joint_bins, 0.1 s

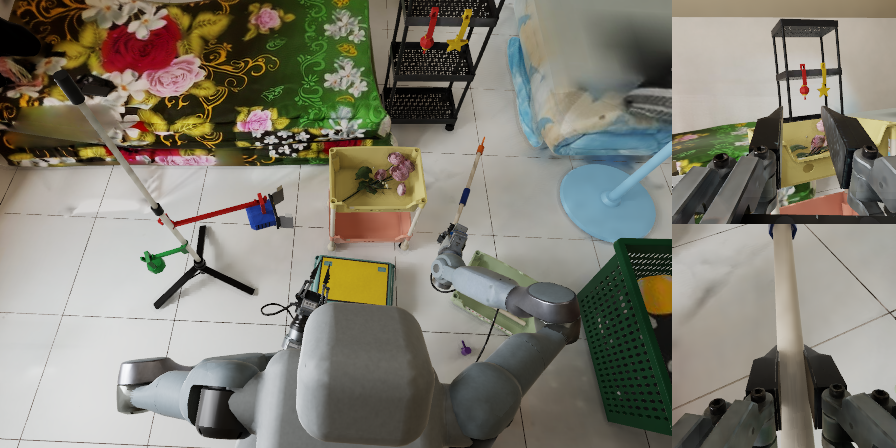R joints 1 45 -82 75 113 20 39, 639 -370 190, 74 -25 -62, -35 -94 -4, 15. L joints 57 -42 47 -112 6 -27 -69, 375 72 456, 91 -27 33, -25 -96 -8, 25. Camera -48 40 1535, 45 1 -89, 6 -100 2

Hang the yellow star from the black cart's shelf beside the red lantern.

123 134 128 122 129 132 131 0 128 128 128 128 128 128 128 65
